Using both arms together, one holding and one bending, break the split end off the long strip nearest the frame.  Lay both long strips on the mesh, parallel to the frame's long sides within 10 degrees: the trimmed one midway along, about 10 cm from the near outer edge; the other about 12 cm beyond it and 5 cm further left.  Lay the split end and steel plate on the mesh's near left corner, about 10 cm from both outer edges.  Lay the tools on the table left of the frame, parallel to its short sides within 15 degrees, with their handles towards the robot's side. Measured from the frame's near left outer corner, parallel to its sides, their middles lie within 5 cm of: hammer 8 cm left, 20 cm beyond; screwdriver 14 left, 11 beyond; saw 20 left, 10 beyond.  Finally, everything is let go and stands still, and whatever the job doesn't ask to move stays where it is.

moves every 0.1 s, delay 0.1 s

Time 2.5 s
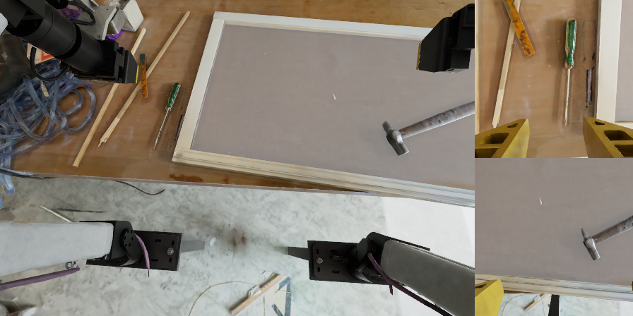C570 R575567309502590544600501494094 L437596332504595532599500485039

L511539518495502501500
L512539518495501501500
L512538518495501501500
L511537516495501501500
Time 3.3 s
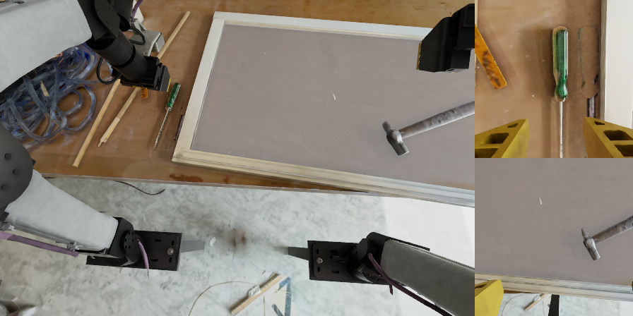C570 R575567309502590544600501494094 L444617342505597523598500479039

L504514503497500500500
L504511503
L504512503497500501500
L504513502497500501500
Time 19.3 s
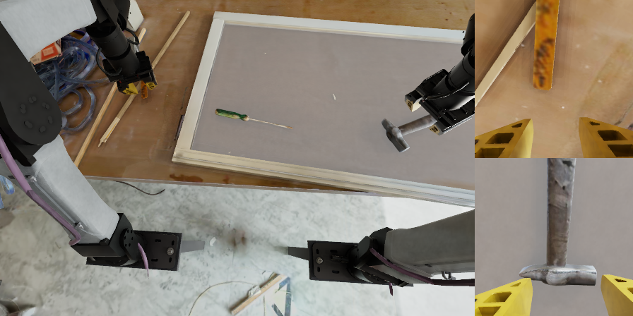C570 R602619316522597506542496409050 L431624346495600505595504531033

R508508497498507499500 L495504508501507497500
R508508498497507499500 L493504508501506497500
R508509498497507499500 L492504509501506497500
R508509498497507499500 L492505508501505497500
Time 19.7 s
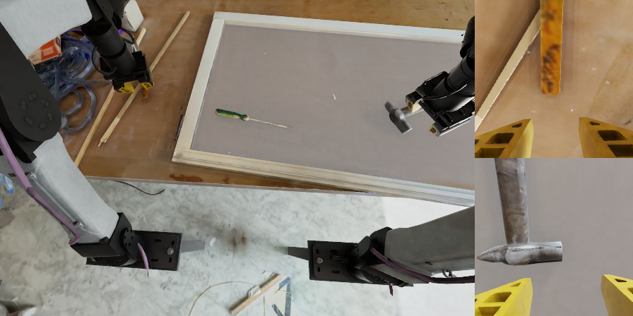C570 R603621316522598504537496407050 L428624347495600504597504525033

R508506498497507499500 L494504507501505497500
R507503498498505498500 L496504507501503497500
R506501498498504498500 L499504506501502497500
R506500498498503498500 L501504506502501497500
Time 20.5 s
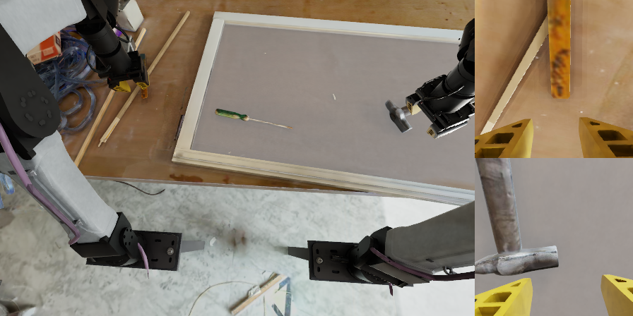C570 R605623316523597502533495406050 L426624347496600504598503521033

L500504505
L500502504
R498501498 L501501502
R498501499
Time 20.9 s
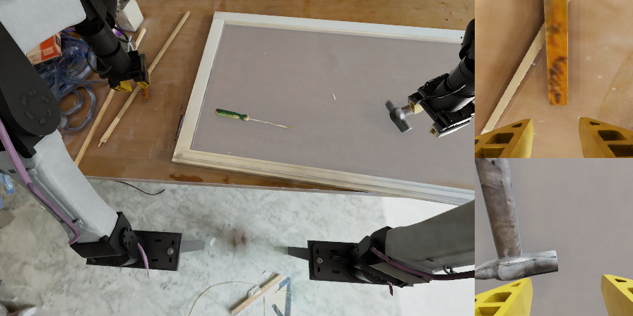C570 R606623316523597502532494405050 L426625349498600506598501521033

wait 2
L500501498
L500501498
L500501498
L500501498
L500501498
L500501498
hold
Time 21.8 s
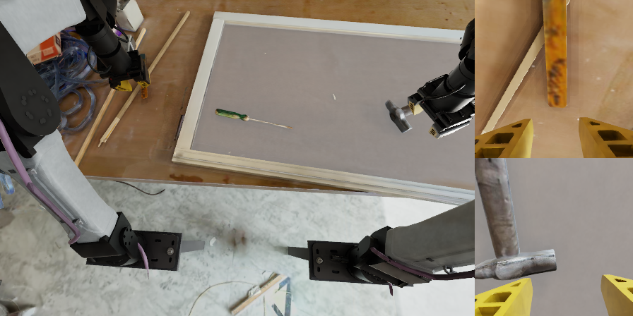C570 R606623316523597501532494405050 L427625349498600506598501521033

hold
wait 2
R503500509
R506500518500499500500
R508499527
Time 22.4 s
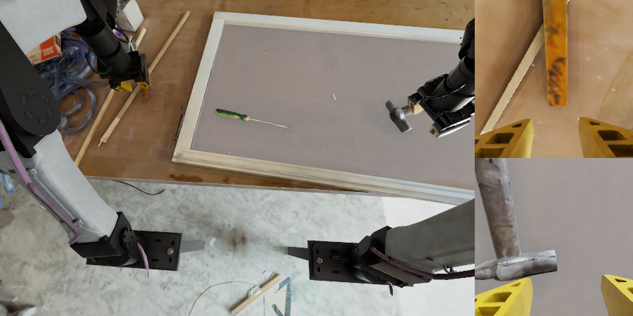C570 R607623318523597501532494405050 L427625349498600506598501521033

R508499527
R506499523
R503499517499498500500
R501499513
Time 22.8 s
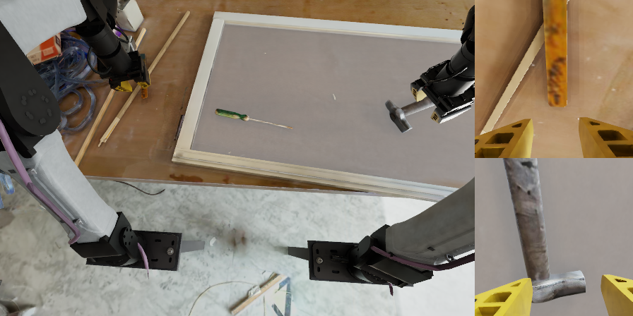C570 R610623327523597502532495405050 L427625349498600506598501521033

R500500510
R500500510
R500500509
R500500509
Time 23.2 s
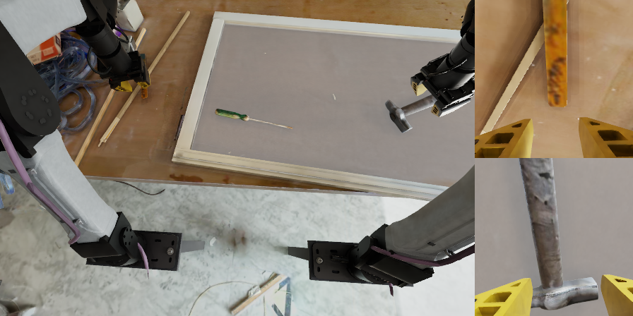C570 R611623330523597502532494405050 L427625349498600506598501521033

R500500508
R500500508
R499500506
R498500503
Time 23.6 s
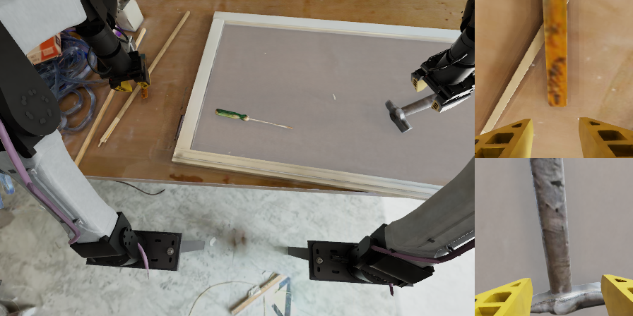C570 R612623333523597502532494406050 L427625349498600506598501521033

R497500501
R497500500
R498500501
R498500501
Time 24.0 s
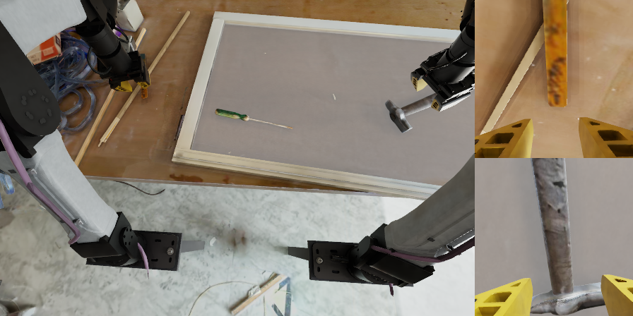C570 R612623333523597501533494406050 L427625349498600506598501521033

hold
hold
hold
hold
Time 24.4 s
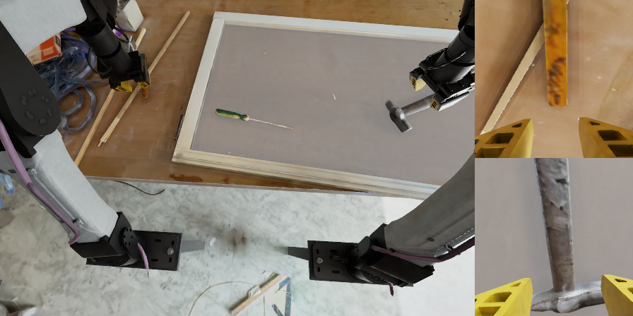C570 R611623333523597501533493406050 L427625349498600506598501521033

hold
R502503500 L500502500
R503506501 L500504501
R504508501500499500500 L500506501
R505510501 L500507503
R505509501 L500509504
R505510501 L500509505
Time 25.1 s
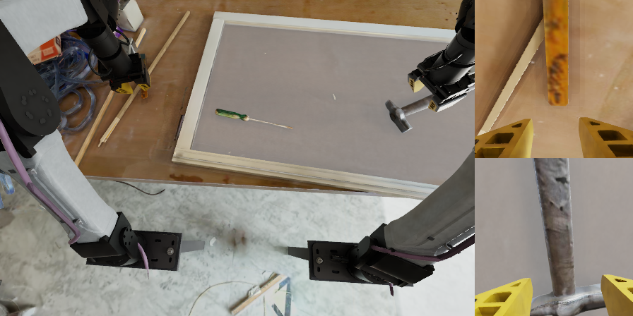C570 R612624333523597501533493406050 L427626348498600505598501521033

R505512500 L500511506
R505513499500498500500 L500512506
R505514499 L500513506
R505515498 L500513505
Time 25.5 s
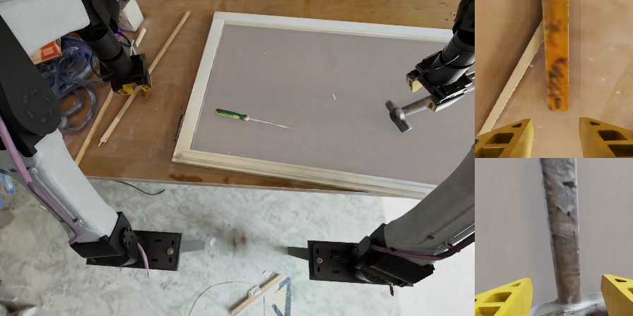C570 R612626335523597502534494406050 L427628348498600505598501521033

R506516497 L500512505
R505516496 L500512505
R505515496499498501500 L500511506
R505514497 L500512506
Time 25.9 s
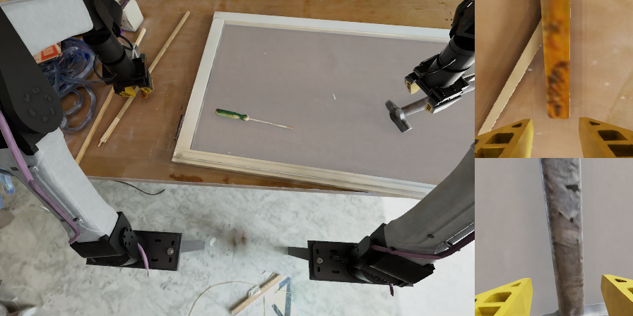C570 R613629335523597502535493406050 L427631348498600505598501521033

R505515497 L500512506
R505515497 L500513505
R505516497 L500512505
R504516497 L500512505
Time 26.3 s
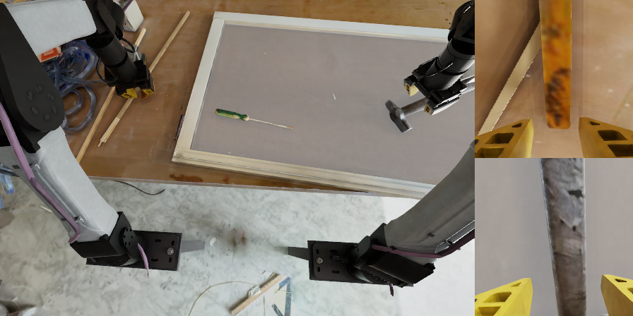C570 R615632335524597502536493407050 L427633349498600505598501521033

R504515497499498501500 L500512506
R503513496 L500511506
R503514496 L500509505
R502515495 L500507504
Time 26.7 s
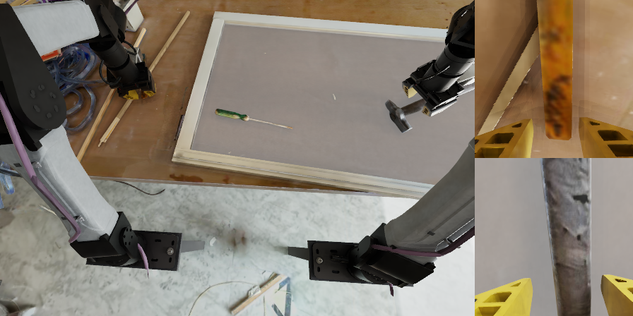C570 R615634336524597502536493407050 L426635349498600505598501521033

R502513495 L500505504
R501511495 L500505504
R501508496 L500505503
R501507495 L500504503
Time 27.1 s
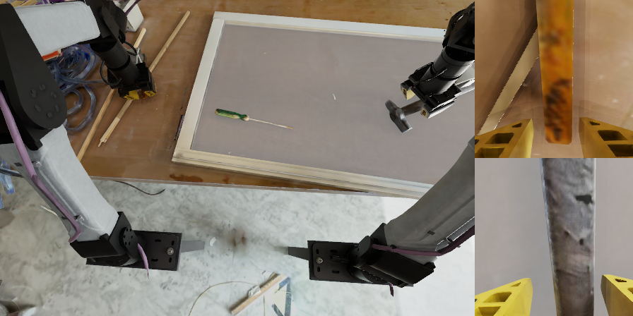C570 R616636336524597502537493407050 L426636350498600505598501521033

R501507495 L500502502
R501507495
R501505495
R500503498
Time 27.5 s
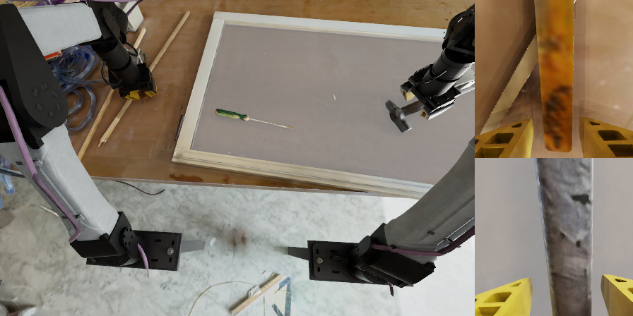C570 R616637335523597501537492407050 L426636350498600506598501521033

R499502500
R498501501
hold
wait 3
R499499501501500501460 L501500500500499500467
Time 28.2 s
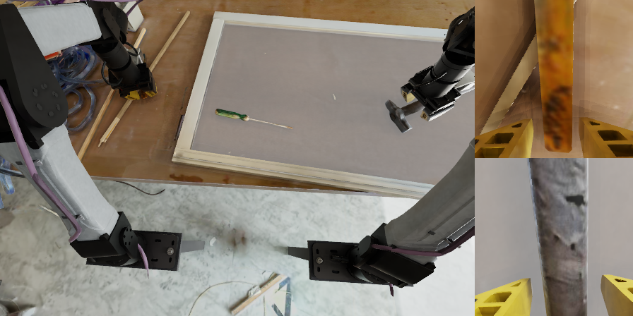C570 R616637334523597501537492407050 L426636350498600506598501521033

R499498501501500501460 L501500500500499500467
R499497499500500500468 L500500500500499500483
R499497499500500500475 L500500500500499500483
R499488499500500500475 L500494500500499500483
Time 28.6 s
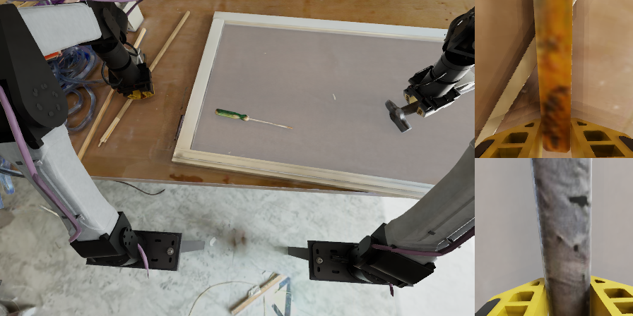C570 R616637335523597502537493407026 L426636350498600506598501521018

R499480499500500500475 L500487500
R495469500500496500490 L499478498
R491459503500492500490 L498469497500501500490
R485457505501485500490 L494465487502505500490
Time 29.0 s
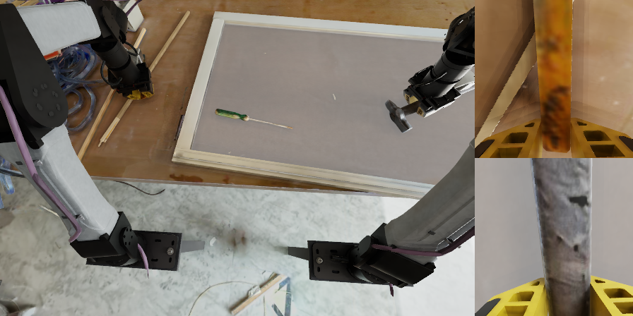C570 R616637334522598501539492408026 L427635349498600503598501522018

R480456508502479499490 L489463478504509500490
R475458512504474498490 L484467466505513500490
R473460513505472498490 L480474460505515501490
R474464512506472497490 L480482461506518500490
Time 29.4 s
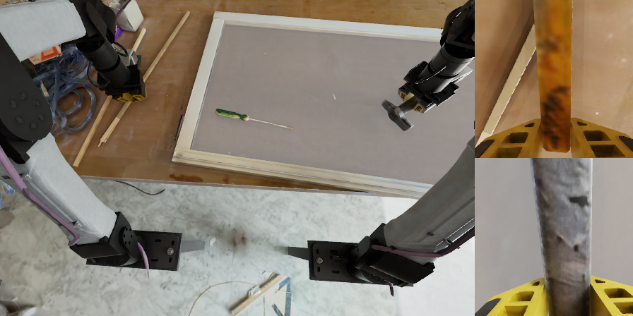C570 R608633336518598503558492419026 L423629339498600503599501514018

R476468512506472497490 L481488465507519500490
R477470512506471497490 L481489468508520500490
R477469515507471497490 L482488469509520500490
R477469517508471497490 L482488469509521500490
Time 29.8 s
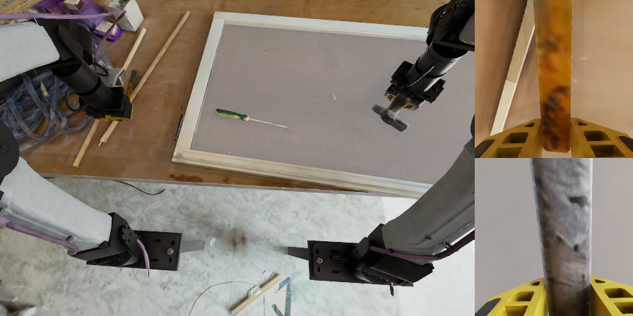C570 R600633336515599506578492438026 L417629324500600503600500498018

R477468517508471497490 L482489469509521500490
R476468517509471497490 L483493469509521500490
R476469516508471498490 L484498469509521500490
R476469516508471498490 L488508477508518500490
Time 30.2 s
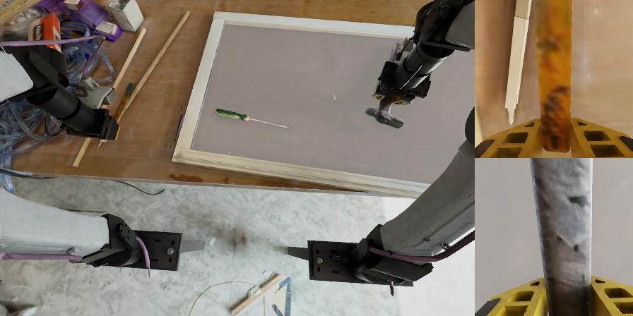C570 R592632339510599510593494463026 L411629311502600506599499483018

R476469517509471498490 L491516486508515500490
R475469517509471498490 L495519499507512500490
R474469516509471498490 L497519506507508500490
R473469516509471499490 L497510511507505501490
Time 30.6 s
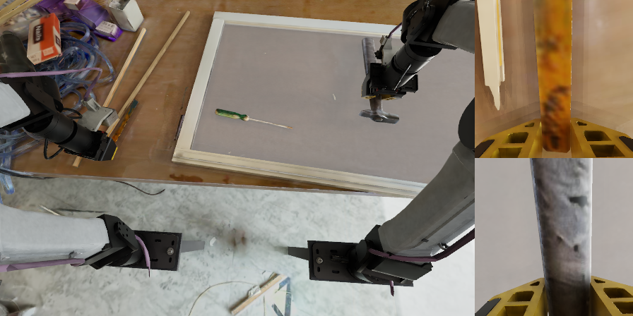C570 R584632341506599513599496490026 L409636305504600507596498472018

R473469516509471499490 L498504509506503500490
R474468516509471499490 L498499506505502500490
R474468517509471499490 L499498504504502500490
R473468518509471500490 L500498503503501500490
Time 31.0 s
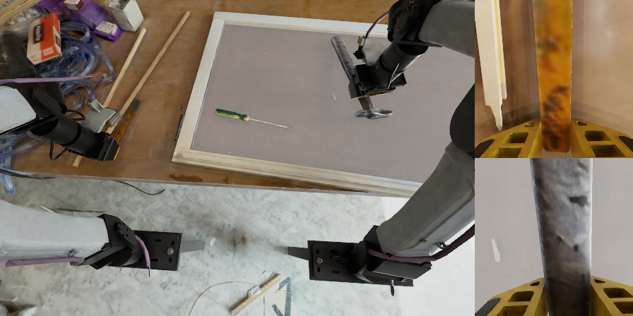C570 R576632343500599515598497518026 L408638307503599510596500470018

R472468519509471500490 L500498503503501499490
R472469520508470500490 L500498502
R471472519507470500490 L501498502
R471476517506470501490 L501498502
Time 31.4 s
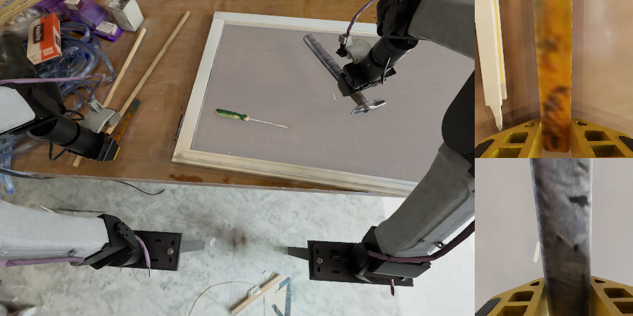C570 R568629347495598517590497544026 L408638307504599510595499470018

R471481514504471501490 L501498501
R471484512503471501490 L501499501
R470483512503471501490 L500499501
R470482513504470502490
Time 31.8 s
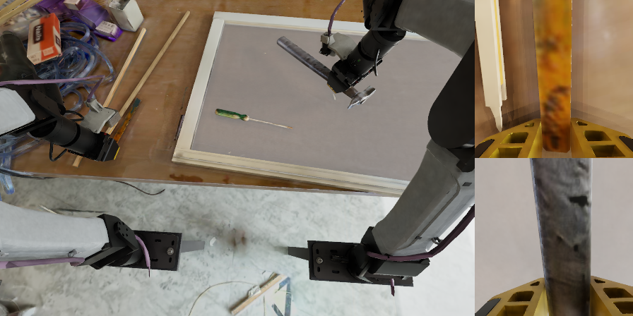C570 R560629349489598515574498568026 L409638307504599512595499470018

R469481513504470502490
R469481512504470502490
R469482511504471502490
R469482509503471503490
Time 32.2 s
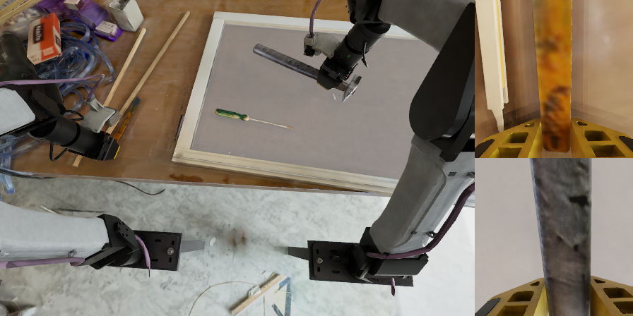C570 R552628353485598513552497586026 L409638307504599513595500469018

R469482509502471503490
R469483508502470503490
R468483507502470503490
R468486504501470503490
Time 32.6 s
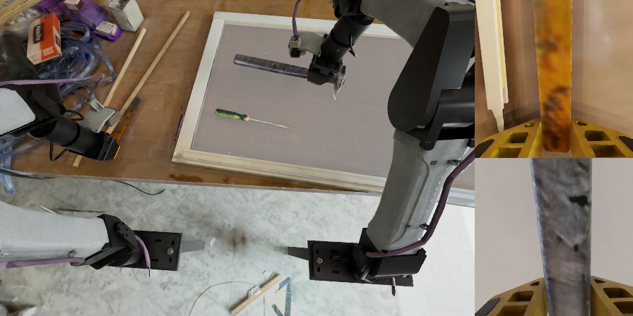C570 R544628356481598509526497597026 L409638307504599513595500469018

R468488504501471503490
R471495502501473503490
R475499500501477503490
R480500499500481503490
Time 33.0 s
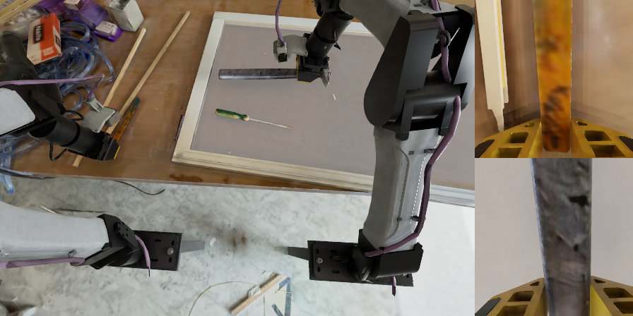C570 R536632358478598503499497600026 L409638307504599513595500470018

R486498499501488502490
R491495501502493503490
R493493501502496503490
R494495501502498503490
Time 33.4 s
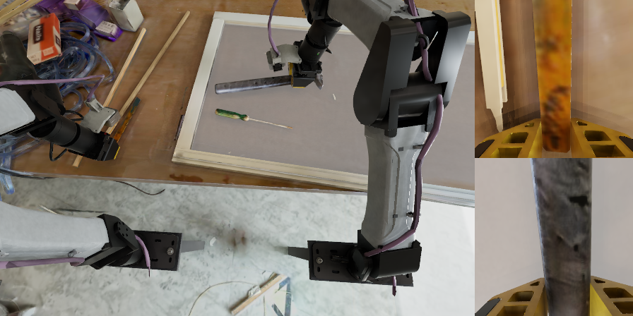C570 R534635358478598500490498599026 L409638307505599512595499470018

R494496500501499503490
R494498499
R494497500501499503490
R494497500501499503490
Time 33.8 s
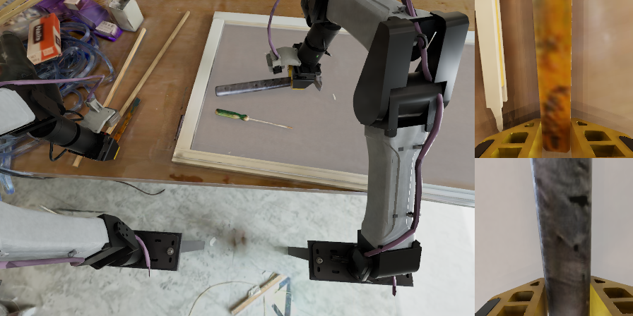C570 R534637358478598500489498599026 L409638307504599512595500470018

R494497500501499503490
R494497499
R494496499
R494496499
R494496499
R494496499
R494496499
R494496499
R494495499500499502523 L500499500500500500516
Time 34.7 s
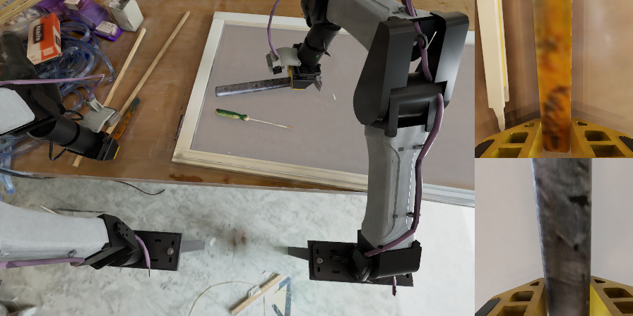C570 R534637358478598500489497599026 L408638307504599512595500470018

R494494499500499502523 L500499500500500500516
R494494499501499502520 L500500500500500500514
R498495498
R501487498 L501495499
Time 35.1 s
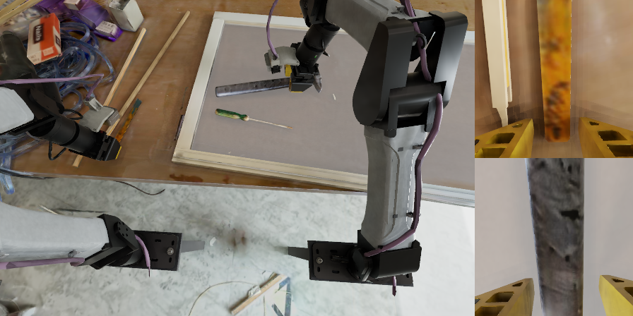C570 R532638359475597501488496599047 L408637308504599513595500470033

R502477499 L501490499
R503462499 L501481499
R503448499 L501475499
R512440489499502498500 L503471502500500499500
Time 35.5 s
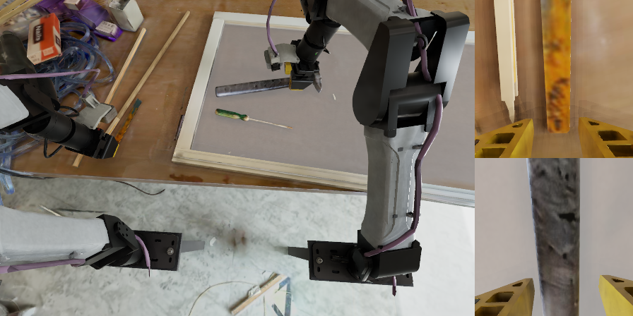C570 R532631360474597503488494599047 L408632308503599514595501470033

R521440476497503496500 L504469505500501499500
R532454463495504495500 L507477511501501497500
R539460461497505494500 L510484515502501496500
R544468461498506493500 L513491518503501495500
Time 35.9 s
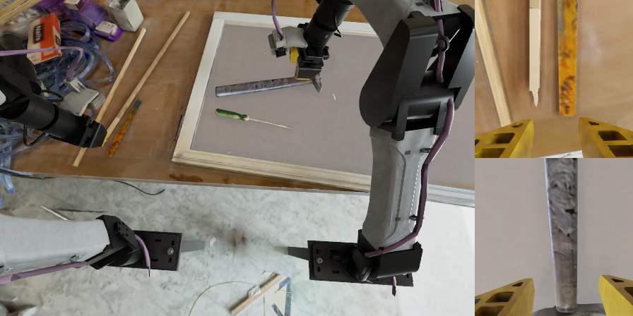C570 R536619353475597501489496599047 L406622312502598518595504470033

R545476465500506492500 L515497523504502495500
R544482467501505491500 L514501527504502494500
R543484469502505491500 L513505529504502494500
R533485482503503492500 L510506522503501495500
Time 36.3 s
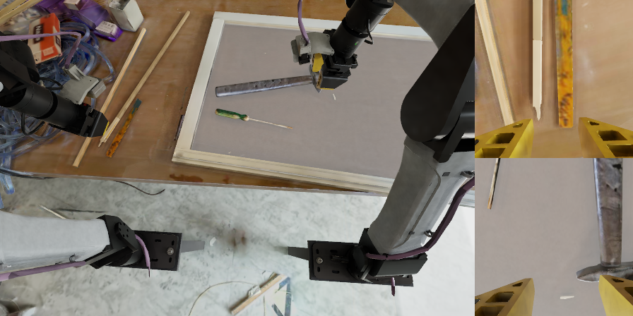C570 R547616341478597499495500600047 L409620318505598521595502468033

R533484483503503492500 L510505524505501496500
R535485479502504491500 L510504528506502496500
R541486469501505491500 L511504534507502495500
R545483467501505491500 L511505536508502495500
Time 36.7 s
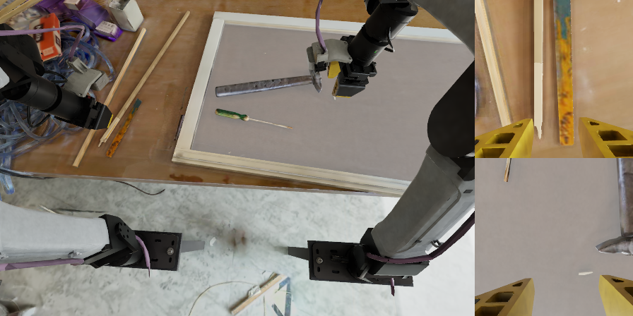C570 R555615335480598499498500600047 L410620324507596525594502467033

R546482468502505490500 L511505536508502495500
R544484469501504490500 L512504536508502495500
R543487467500504490500 L512504537509502495500
R543487466499504490500 L512504538509502495500
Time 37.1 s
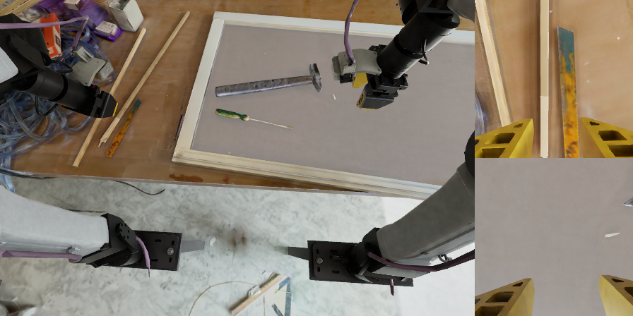C570 R567612326484599502504499600047 L412621333510594532594502466033

R543487465499504490500 L512504537509502495500
R532487475499502491500 L510504529507502495500
R531488473499502492500 L510504527506502495500
R533489470498503492500 L510505528506502495500
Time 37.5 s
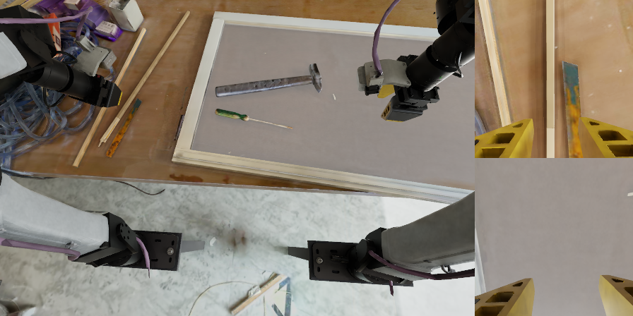C570 R577611319488599503508498600047 L413621340513592537594501465033

R538489462497504492500 L511505531507503496500
R541486463497504491500 L512506530507503496500
R536487465497503491500 L512505526506503496500
R528489468496501492500 L510504523505502496500
